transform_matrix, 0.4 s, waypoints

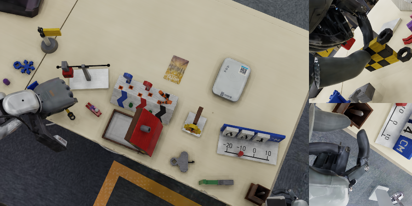R 343 -248 109, 9 76 -65, 98 4 18, 13, tips -39 153 33, -10 163 83, -19 121 31, -40 123 35, -59 115 34. L 308 375 60, 16 19 -97, -81 58 -2, 7, tips 45 -121 78, 40 -139 115, 16 -111 61, -1 -116 67, -23 -112 66. Camera 140 -5 1228, 25 13 -96, 47 -88 0
right matrix: -0.160 0.983 0.088 0.343 0.651 0.039 0.759 -0.248 0.742 0.179 -0.646 0.109; gripper: 0.013; thumb: -0.039 0.153 0.033; index: -0.010 0.163 0.083; middle: -0.019 0.121 0.031; ring: -0.040 0.123 0.035; little: -0.059 0.115 0.034
left matrix: -0.557 -0.814 0.163 0.308 -0.791 0.580 0.192 0.375 -0.251 -0.022 -0.968 0.060; gripper: 0.007; thumb: 0.045 -0.121 0.078; index: 0.040 -0.139 0.115; middle: 0.016 -0.111 0.061; ring: -0.001 -0.116 0.067; little: -0.023 -0.112 0.066

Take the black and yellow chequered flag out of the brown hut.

right matrix: -0.160 0.983 0.087 0.343 0.651 0.039 0.758 -0.248 0.742 0.178 -0.646 0.109; gripper: 0.015; thumb: -0.038 0.153 0.033
left matrix: -0.565 -0.809 0.159 0.307 -0.786 0.587 0.195 0.376 -0.251 -0.014 -0.968 0.045; gripper: 0.000
